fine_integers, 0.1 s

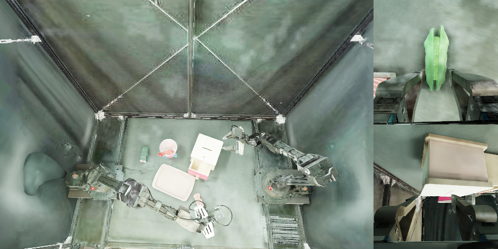R 207 -195 137, 9 81 -58, -99 11 1, 51. L -174 -116 16, 18 -39 -90, -91 -41 -1, 31. Camera -221 -1 1237, 44 1 -90, 3 -100 0
20692,-19514,13714,-15389,17306,8029,5080,-17434,-11554,1646,23918,-15531,5517,3097

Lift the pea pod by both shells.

20696,-19512,13716,-15410,17281,8026,5080,-17360,-11484,4511,23933,-15477,5516,1826
